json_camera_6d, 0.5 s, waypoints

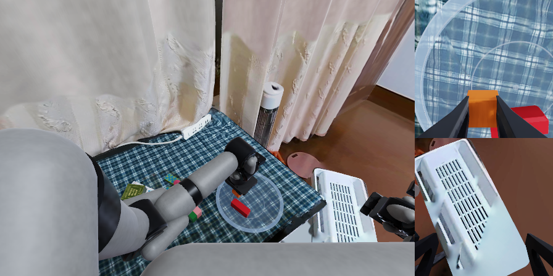R 512 223 579, 46 25 85, 70 50 -52, 89. L 114 176 717, 17 60 79, 65 53 -54, 26. Base. Camera 681, -1 -70 -71
{"right": {"position": [0.512, 0.223, 0.579], "rotation": [0.556, -0.829, -0.056, 0.695, 0.501, -0.516], "gripper": 0.089}, "left": {"position": [0.114, 0.176, 0.717], "rotation": [0.739, -0.603, 0.300, 0.653, 0.530, -0.541], "gripper": 0.026}, "base": [0.000, 0.000, 0.000]}

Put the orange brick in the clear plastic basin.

{"right": {"position": [0.512, 0.223, 0.579], "rotation": [0.555, -0.830, -0.057, 0.695, 0.500, -0.516], "gripper": 0.089}, "left": {"position": [0.118, 0.190, 0.726], "rotation": [0.746, -0.574, 0.338, 0.651, 0.521, -0.552], "gripper": 0.000}, "base": [0.000, 0.000, 0.000]}
